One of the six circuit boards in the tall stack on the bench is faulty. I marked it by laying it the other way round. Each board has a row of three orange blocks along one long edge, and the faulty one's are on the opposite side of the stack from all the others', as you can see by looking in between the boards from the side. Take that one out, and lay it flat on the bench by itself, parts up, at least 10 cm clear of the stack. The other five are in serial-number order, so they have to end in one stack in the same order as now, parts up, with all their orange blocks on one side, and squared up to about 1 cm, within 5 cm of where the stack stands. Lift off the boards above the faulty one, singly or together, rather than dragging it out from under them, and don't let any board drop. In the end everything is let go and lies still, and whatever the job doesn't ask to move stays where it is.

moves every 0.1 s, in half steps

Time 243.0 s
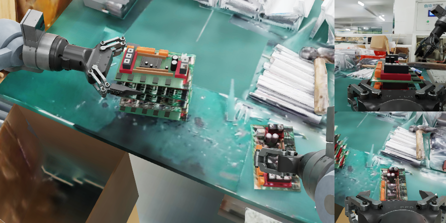C557 R554651330503582557600501493103e565560202 L494650375597508477478491403101e365615324

L499500503500500500505
hold
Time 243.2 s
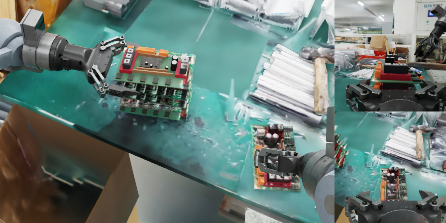C557 R554651330503582557600501493103e565560202 L493650375597508477478491403103e365615324

hold
hold
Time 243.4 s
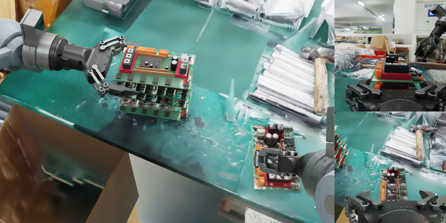C557 R554651330503582557600501493103e565560202 L493650375597508477478491403103e365615324

L492498502
L482500505
L456500511
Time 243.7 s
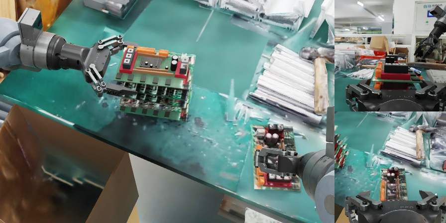C557 R554651330503582557600501493103e565560202 L491650375597507477477491403103e364615324

L436502517
L428498519
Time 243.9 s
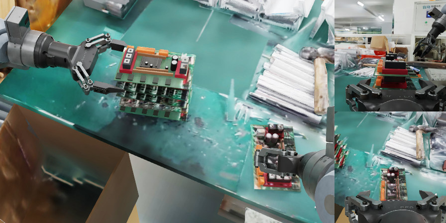C557 R554651330503582557600501493103e565560202 L484650377597507477478491403103e361614324

L438492516
L449492512
